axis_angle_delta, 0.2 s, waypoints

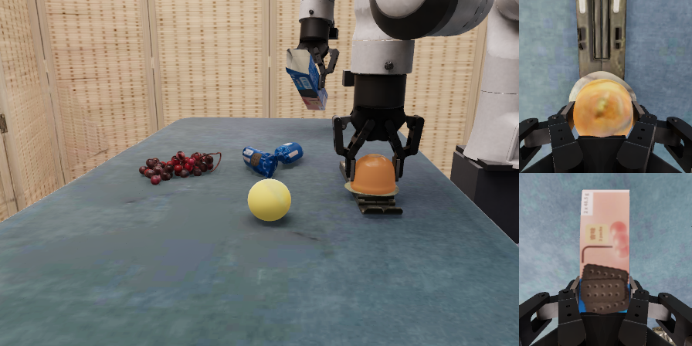R 404 -461 143, 7 22 -97, -95 31 0, 47. L 317 9 44, 0 -1 -100, -100 -4 0, 59. Camera 447 668 241, 8 -95 -29, -100 -8 -1

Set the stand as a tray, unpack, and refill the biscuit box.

right position: 0.5 -0.1 -0.2; rotation: 0.99 0.10 -0.11 0.8; gripper: 3.0
left position: 0.0 0.0 0.0; rotation: 0.83 -0.35 -0.44 0.1; gripper: 4.0
